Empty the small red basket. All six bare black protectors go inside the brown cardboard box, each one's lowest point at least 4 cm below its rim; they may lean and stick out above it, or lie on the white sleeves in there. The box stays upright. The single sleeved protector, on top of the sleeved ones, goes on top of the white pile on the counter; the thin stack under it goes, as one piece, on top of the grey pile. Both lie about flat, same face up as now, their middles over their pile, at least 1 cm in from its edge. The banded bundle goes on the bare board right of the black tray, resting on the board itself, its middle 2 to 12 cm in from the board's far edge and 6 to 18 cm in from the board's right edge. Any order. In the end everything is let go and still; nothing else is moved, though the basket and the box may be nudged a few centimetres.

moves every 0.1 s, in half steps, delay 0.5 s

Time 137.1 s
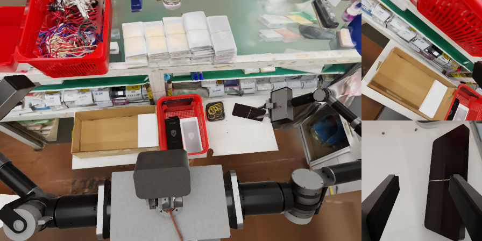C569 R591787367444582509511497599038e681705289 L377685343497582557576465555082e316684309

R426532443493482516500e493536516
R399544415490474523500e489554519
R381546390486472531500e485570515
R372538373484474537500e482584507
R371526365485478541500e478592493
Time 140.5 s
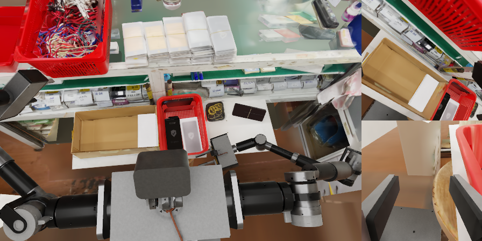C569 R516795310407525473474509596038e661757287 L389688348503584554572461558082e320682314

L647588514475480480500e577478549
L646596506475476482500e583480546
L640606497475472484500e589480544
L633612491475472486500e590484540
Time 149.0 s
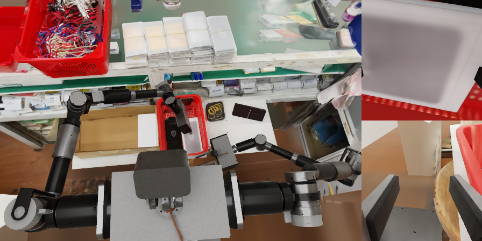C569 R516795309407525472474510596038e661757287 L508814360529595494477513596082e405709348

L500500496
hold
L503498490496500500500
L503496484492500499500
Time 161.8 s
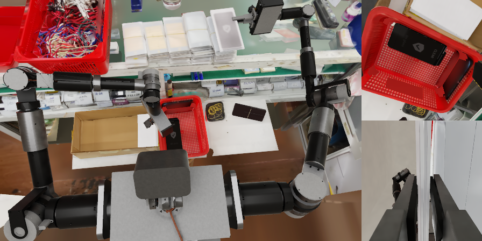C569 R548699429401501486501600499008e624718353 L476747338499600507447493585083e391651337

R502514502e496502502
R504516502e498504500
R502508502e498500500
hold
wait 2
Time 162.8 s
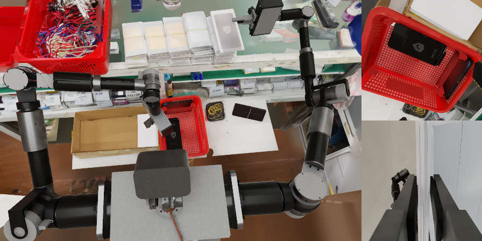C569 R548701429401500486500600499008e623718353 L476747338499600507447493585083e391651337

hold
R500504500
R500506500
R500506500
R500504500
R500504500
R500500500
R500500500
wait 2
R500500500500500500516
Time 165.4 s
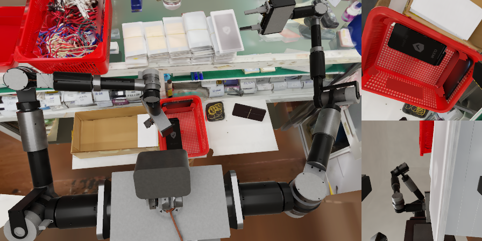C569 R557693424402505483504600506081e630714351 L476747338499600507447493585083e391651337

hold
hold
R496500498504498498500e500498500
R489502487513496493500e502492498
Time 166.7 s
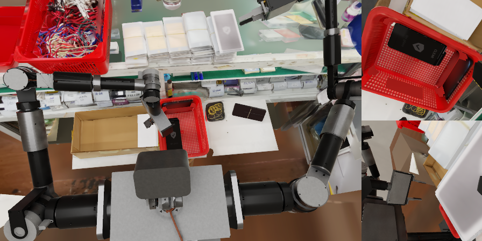C569 R549680408412543482526578557081e633697351 L476747338499600507447493585083e391651337

R503516478571470457500e519468483
R505510482567472458500e517470483
R505504484561474464500e517476483
R507502486550476467500e515480485
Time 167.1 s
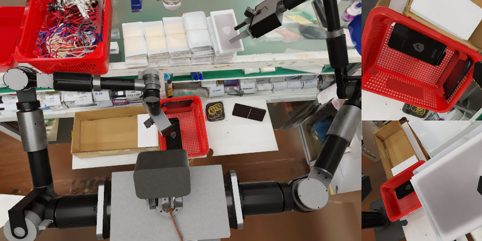C569 R544687400432573502529525592081e638690348 L476747338499600507447493585083e391651337

R507498490542480473500e511482489
R503496492531486480500e509488491
R502498494517492489500e504492496
R500498498504498496500e500496498
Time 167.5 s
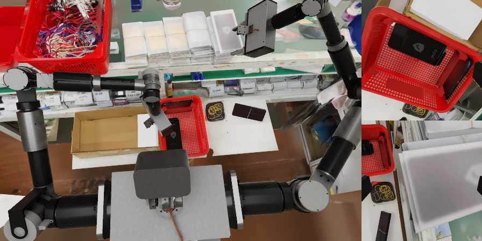C569 R544690396454583532506467594081e642684344 L476747338499600507447493585083e391651337

hold
hold
hold
hold
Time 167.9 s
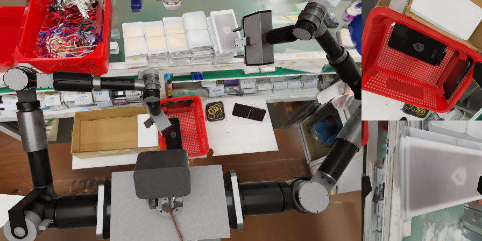C569 R545690394463579549486443581081e644681342 L476747338499600507447493585083e391651337

R503532516e508520499
R505594544e520556495
R507610545e522562493
R507560516e512530495
R502514502
hold
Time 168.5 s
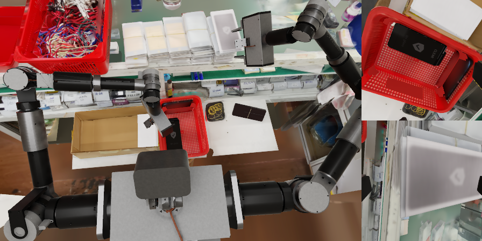C569 R545691394463578551485441580081e645682342 L476747338499600507447493585083e391651337

hold
hold
hold
R500504500
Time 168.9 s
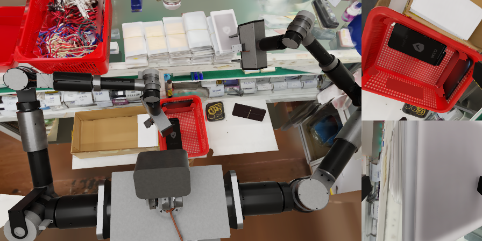C569 R546706401464579550485442580081e648690341 L476747338499600507447493585083e391651337

hold
hold
R500504500
R500506500
R500500500
R500500500
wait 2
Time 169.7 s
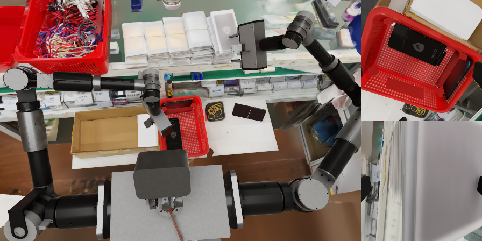C569 R546706401464578550485442580081e648690341 L476747338499600507447493585083e391651337

R488500499
R476500498
R472502498
R472502498
R472500498
R472500498
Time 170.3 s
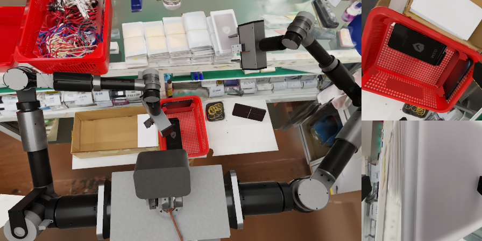C569 R546706401464578551485441579081e647690341 L476747338499600507447493585083e391651337

R470500498
R470500498
R482500499
R480502501
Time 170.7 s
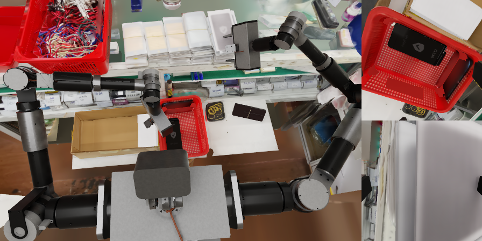C569 R540706401464578551485441579081e643690344 L476747338499600507447493585083e391651337

R474502500
R470502498e481486509
R472502498e481486509
R474500498
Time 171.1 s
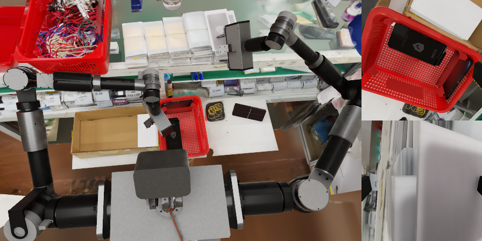C569 R534706401464578551484441579081e639689347 L476747338499600507447493585083e391651337

R472498498
R470500498
R470500498
R480500499
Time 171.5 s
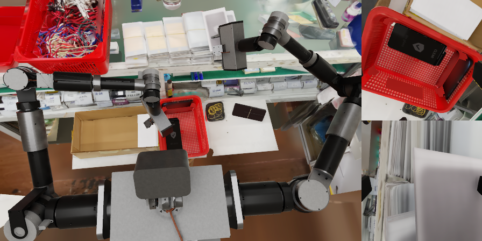C569 R529707401464578551484441579081e635687349 L476747338499600507447493585083e391651337

R482500501
R474504500
R470504500
R470504500
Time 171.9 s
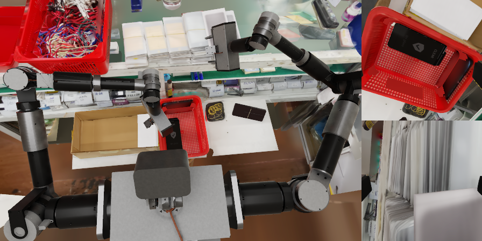C569 R523707400464578550484442580081e630686351 L476747338499600507447493585083e391651337

R470504500
R472502498
R472504500
R470506502
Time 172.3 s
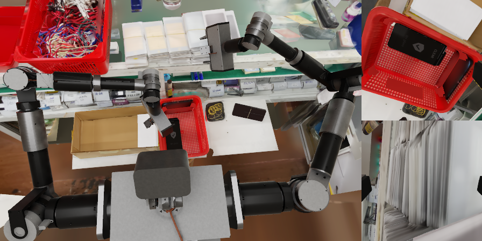C569 R518708400464579550484442580081e626686353 L476747338499600507447493585083e391651337

R478506501
R493472491
R501440482
R524420476
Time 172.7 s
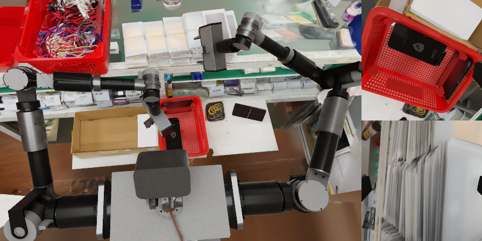C569 R512708400464578551484441579081e620685355 L476747338499600507447493585083e391651337

R546410473
R531446486
R508486499
hold
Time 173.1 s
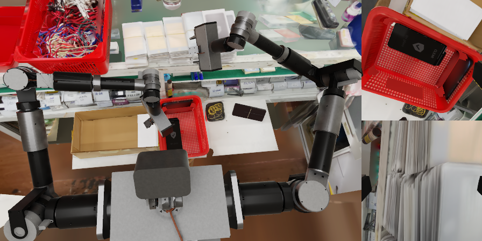C569 R509706399464579550484442580081e617683356 L476747338499600507447493585083e391651337

hold
hold
hold
hold
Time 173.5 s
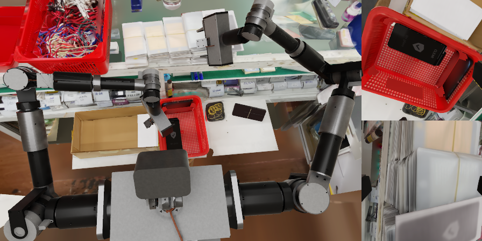C569 R515692395464578551485442580081e620676354 L476747338499600507447493585083e391651337

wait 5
R504512496498498502500e514506497
R519544483489492507500e553524483
R539580462477486516500e599544464
R554600441468484524500e628558442
R563604422464488530500e640562419
R560590410462496534500e635556403
R554568413462502534500e615544399
R541546431468504528500e586532412
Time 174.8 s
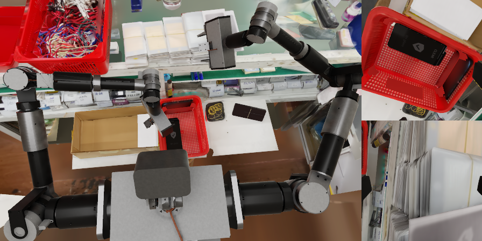C569 R517698392457579544483446582081e628680351 L476747338499600507447493585083e391651337

R527524462481506517500e550516443
R513510487494504506500e520506477
R504502498
hold
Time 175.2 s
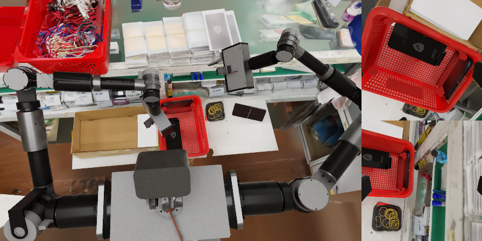C569 R527717374435574518487466593081e654691335 L476747338499600507447493585083e391651337

hold
hold
R503456508511502491500
R509410515519504479500
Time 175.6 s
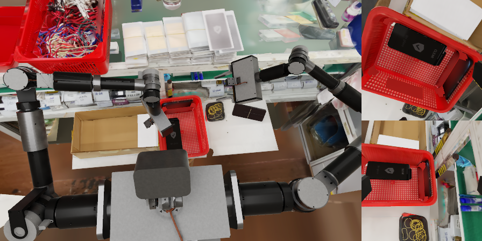C569 R532722366428568511492476597081e664694324 L476747338499600507447493585083e391651337

R508400527526506478500
R508408535525506480500
R507424545526506478500
R507436553526506478500
R503460538517504485500e473452508
R502480526511502491500e486468501
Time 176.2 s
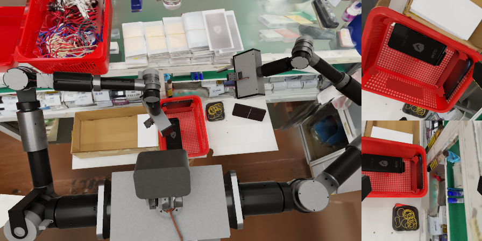C569 R534711368436574519492468594081e661686327 L476747338499600507447493585083e391651337

R504488524509502491500
R503490522507500492500
R503490518506500494500
R503492516506502494500
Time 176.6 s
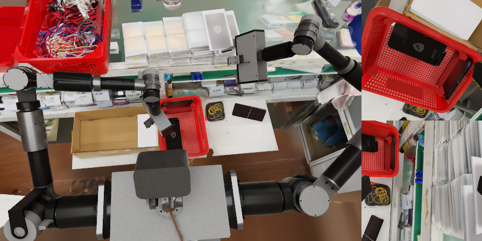C569 R536696378449578536490453588081e653674332 L476747338499600507447493585083e391651337

R501494512504502496500
R501496512504500496500
R503498514
R501498514504502496500
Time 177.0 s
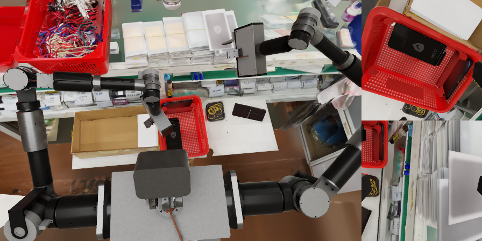C569 R537693383454579541488449585081e650669333 L476747338499600507447493585083e391651337

R501500512
R501500510502500498500
R501500510
R499498508502500498500
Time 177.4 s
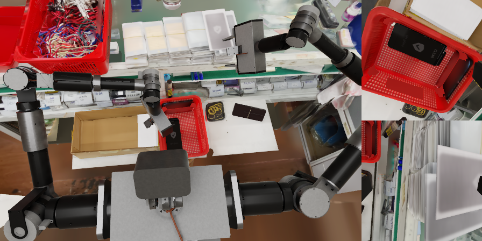C569 R537692387457579544487446583081e649668334 L476747338499600507447493585083e391651337

R501500508502500496500e496488498
R502500506
R502498506502502498500
R500500506
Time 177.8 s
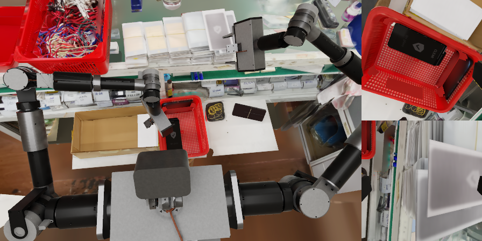C569 R538692389459579546486444582081e648667334 L476747338499600507447493585083e391651337

R500500504502500498500
R502500504
R502500504
R502500506
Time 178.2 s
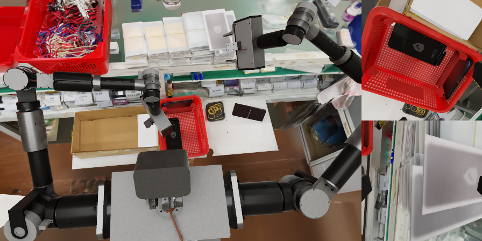C569 R538692391461579548485444581081e647666334 L476747338499600507447493585083e391651337

R500498506502500498500
R500500504
R500500504
R502500504502500498500
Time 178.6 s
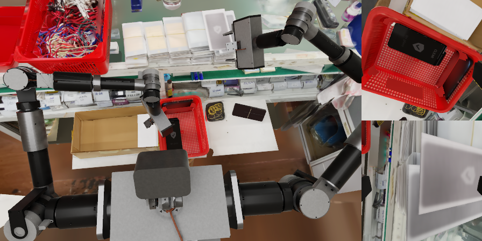C569 R538692392462579549485443581081e647665334 L476747338499600507447493585083e391651337

R502500504
R500500504
R500500504
hold
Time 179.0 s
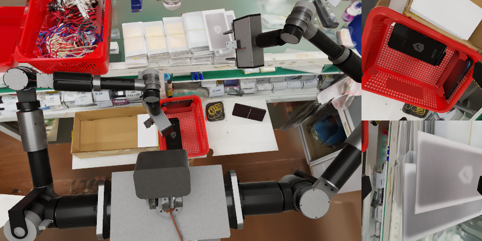C569 R538692393463579549485442580081e646665335 L476747338499600507447493585083e391651337

hold
hold
hold
R501528516e502512504
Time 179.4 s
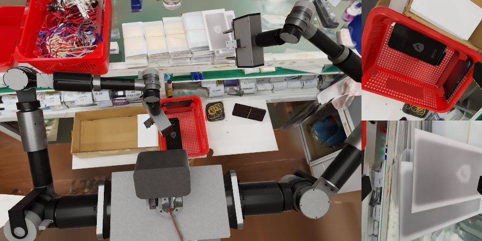C569 R538692394463578550484442580081e646665335 L476747338499600507447493585083e391651337

R505584544e509542511
R507598547e511548511
R505552518e506524506
R502510502
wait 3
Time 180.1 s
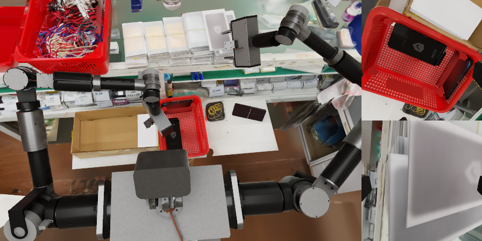C569 R539702400463578550484441579081e647669336 L476747338499600507447493585083e391651337

R500502500
R500504500
hold
R500504500
R500506500
R500500500
R500500500
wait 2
R492502499
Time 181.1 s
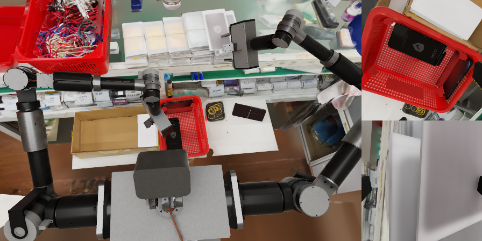C569 R539706402463578550484441579081e648672336 L476747338499600507447493585083e391651337

R486502499
R480502499
R474502498
R470502498
R470502498
R482502499
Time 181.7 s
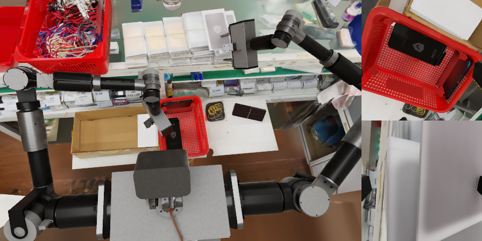C569 R538706402463578551484441579081e647672337 L476747338499600507447493585083e391651337

R482500499
R476502498
R482502499
R482504499
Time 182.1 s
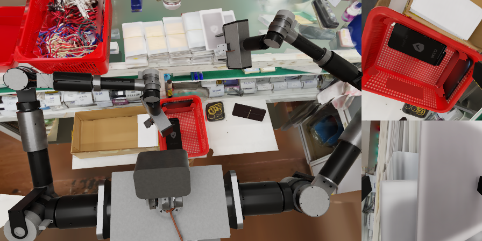C569 R533706402463578551484441579081e643671340 L476747338499600507447493585083e391651337

R480504499
R480502499
R488500499
R490502499
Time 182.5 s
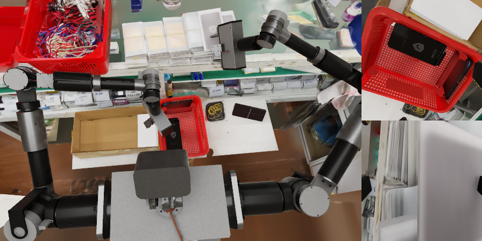C569 R528707401463578551484441579081e639670342 L476747338499600507447493585083e391651337

R488502499
R486502499
R486504501
R490504501
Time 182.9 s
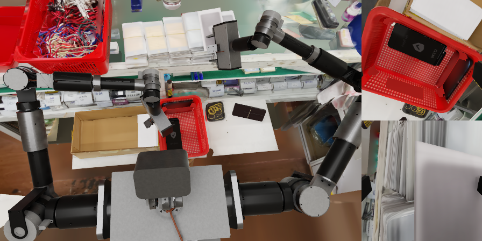C569 R525707401463578551484441579081e636670344 L476747338499600507447493585083e391651337

R492504501
R492504499
R492502499
R492502499
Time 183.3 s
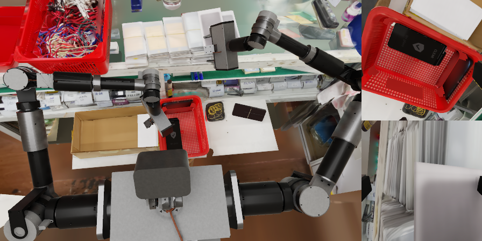C569 R522707401463578551484441579081e634669345 L476747338499600507447493585083e391651337

R492502497
R494502498
R494502500
R496502500
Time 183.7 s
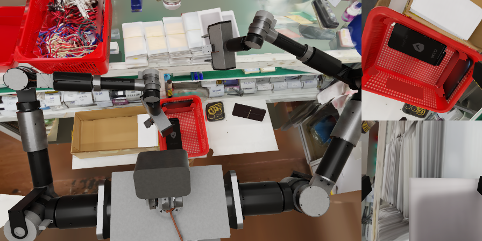C569 R520708402463578551484441579081e633669346 L476747338499600507447493585083e391651337

R496502500
R496500500
R494502500
R494502500
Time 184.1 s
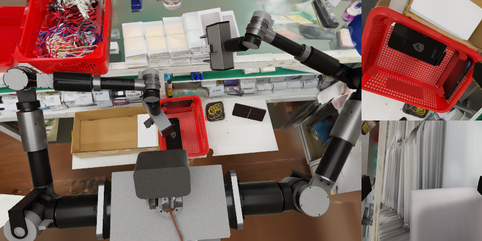C569 R519708402463578551484441579081e632669346 L476747338499600507447493585083e391651337

R494504502
R494504502
R494502500
R496502500
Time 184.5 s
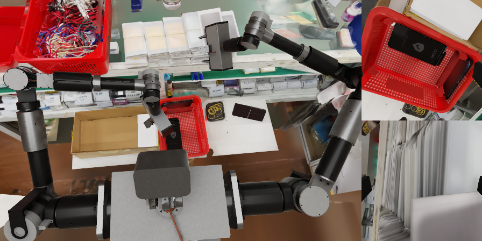C569 R518708401463578551484441579081e631669347 L476747338499600507447493585083e391651337

R496502500
R496502498
hold
hold
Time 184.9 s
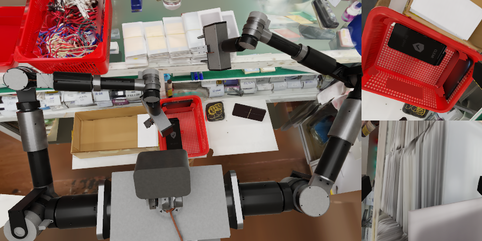C569 R516708402463578551484441579081e630669347 L476747338499600507447493585083e391651337

hold
R500500500
hold
hold
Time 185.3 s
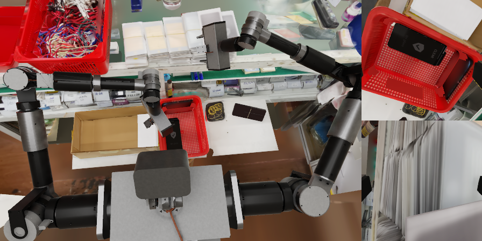C569 R516708402463578551485441579081e629668347 L476747338499600507447493585083e391651337

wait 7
R501462490
R501424478
R515406493498504494500
R527406512495508486500
R523442520497508488460
R515480519498504494460
R519496519498504494460
R519496519498504494460
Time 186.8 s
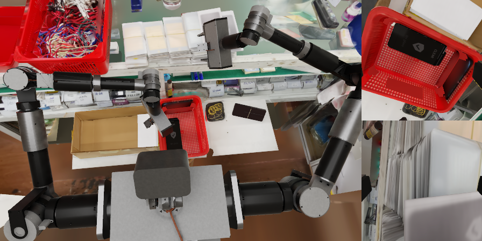C569 R517700399465579550484443580081e628664346 L476747338499600507447493585083e391651337

R519496519498504494476
R519496521498504494494
R519496519498504494500
R515496515
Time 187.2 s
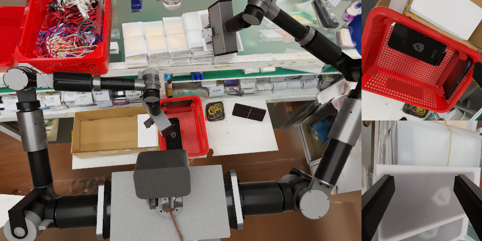C569 R522689403473583549484446583034e623657345 L476747338499600507447493585083e391651337

R513500515498502496500
R517502519496504494500
R519502521498504494500
R519502519498504494500
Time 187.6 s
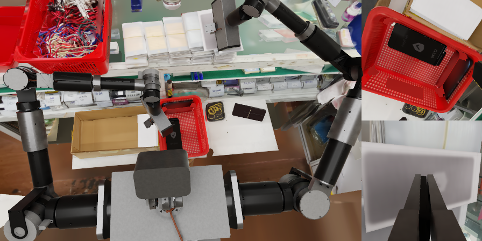C569 R526689407479585548484449584000e621656345 L476747338499600507447493585083e391651337

R519504519496504494500
R519504519498502494500
R517502519498502494500
R515502517498504494500
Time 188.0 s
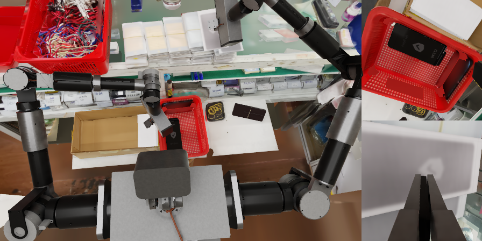C569 R530689410484587547484451585000e620655346 L476747338499600507447493585083e391651337

R507500509
R507502509498502498500
R511506513
R511506513498502496500
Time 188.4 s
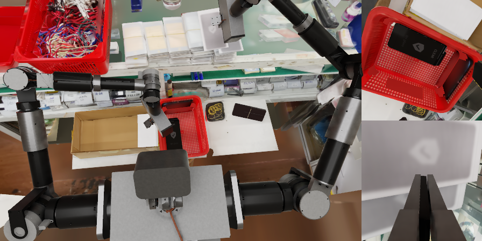C569 R534690415489588546484453587000e618655346 L476747338499600507447493585083e391651337

R511506511
R507504509500502498500
R509504509500502496500
R507504509
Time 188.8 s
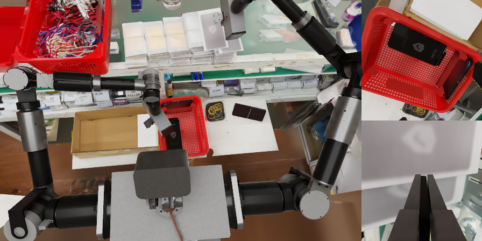C569 R536690417492589545484454588000e616655346 L476747338499600507447493585083e391651337

R506504506498500498500
R506502506
R504502506
R506502504500502498500
